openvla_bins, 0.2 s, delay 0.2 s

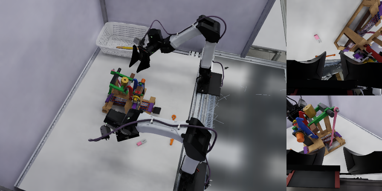R -50 -158 1197, -74 62 -27, -65 -54 53, 60. L -51 153 1027, -14 21 97, -26 -95 17, 46. Camera 1074, -1 -57 -82

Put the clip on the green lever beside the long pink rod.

128 128 128 128 127 128 181 129 142 138 113 137 111 139
